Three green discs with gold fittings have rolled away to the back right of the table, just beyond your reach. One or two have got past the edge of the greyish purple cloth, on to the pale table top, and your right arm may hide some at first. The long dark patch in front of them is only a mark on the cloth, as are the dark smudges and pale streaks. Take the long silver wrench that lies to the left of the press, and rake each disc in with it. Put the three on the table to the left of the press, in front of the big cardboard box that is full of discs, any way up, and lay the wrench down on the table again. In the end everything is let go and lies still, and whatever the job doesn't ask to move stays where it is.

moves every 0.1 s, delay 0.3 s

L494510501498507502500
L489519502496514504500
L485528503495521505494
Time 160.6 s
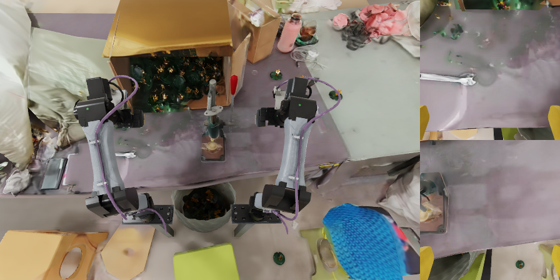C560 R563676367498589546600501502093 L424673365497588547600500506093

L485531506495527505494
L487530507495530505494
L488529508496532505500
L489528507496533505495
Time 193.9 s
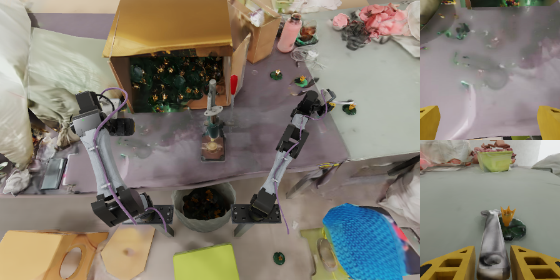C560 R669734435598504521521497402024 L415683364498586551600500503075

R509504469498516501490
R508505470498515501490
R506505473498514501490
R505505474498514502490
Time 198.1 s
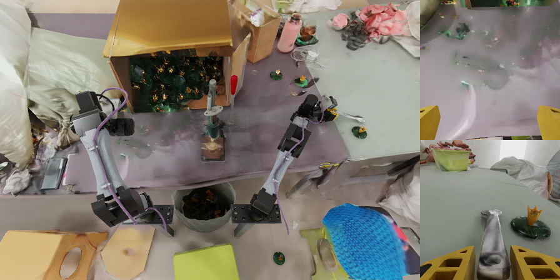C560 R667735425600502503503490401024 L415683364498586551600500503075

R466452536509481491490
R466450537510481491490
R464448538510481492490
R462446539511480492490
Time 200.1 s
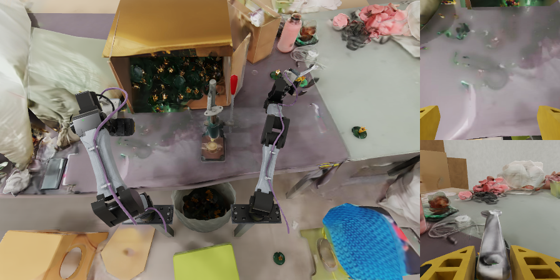C560 R617712469573485566567500426024 L415683364498586551600500503075

R489531514494492502490
R493529510495493503490
R494524509498494504490
R495519508499494504490
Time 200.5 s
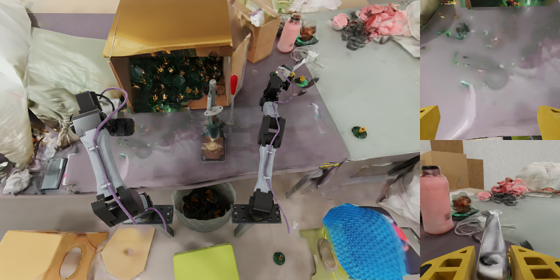C560 R611718474567490573573496432024 L415683364498586551600500503075

R495517507500495504490
R495511507502495503490
R495508507503495503490
R496505507504495502490
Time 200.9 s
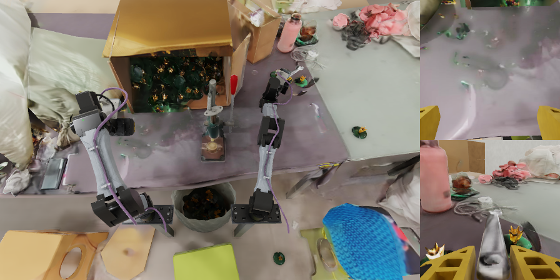C560 R611726475567499574574493433024 L415683364498586551600500503075

R496503507504496502490
R496501507505496502490
R496501507504496502490
R497502506504496502490
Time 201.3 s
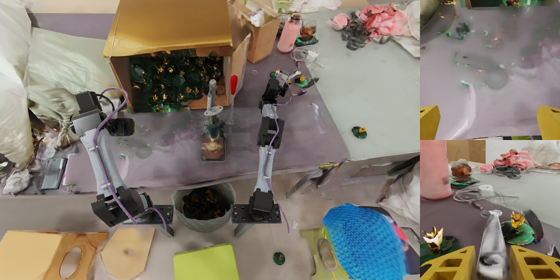C560 R611731475567504574575493434024 L415683364498586551600500503075

R496501506504496501490
R496499506505496501490
R496497506506496500490
R496495506507496500490
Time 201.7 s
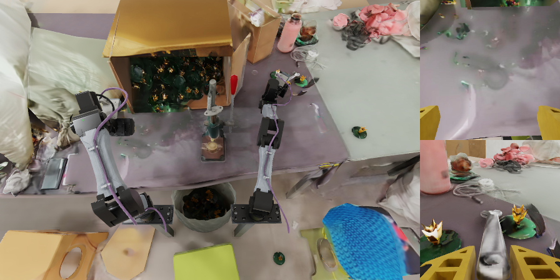C560 R611734475567508574575493434024 L415683364498586551600500503075

R496495507506496500490
R496495506506496500490
R496495506506496500490
R496495505505496499490
R497495504505497499490
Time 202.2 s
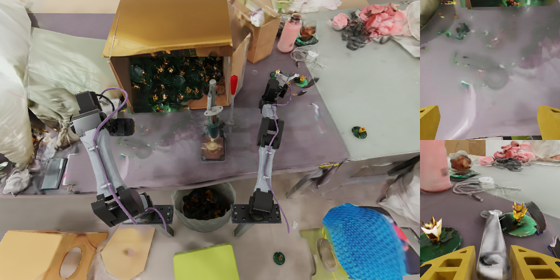C560 R610734475566508575575494434024 L415683364498586551600500503075

R498494503504498499490
R499493501504499499490
R500493500503500499490
R501493500
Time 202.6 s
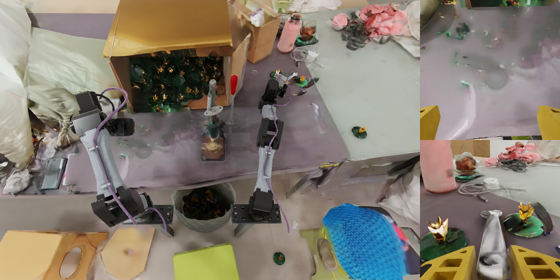C560 R609735477564506577577496436024 L415683364498586551600500503075

R501495499
R501497499
R501498499
hold
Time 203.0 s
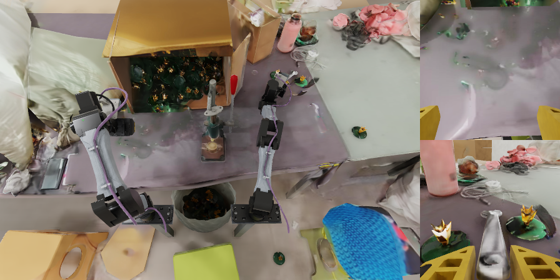C560 R609733477563504577578497437024 L415683364498586551600500503075

hold
hold
R509503495499505501490
R517505489498509502490
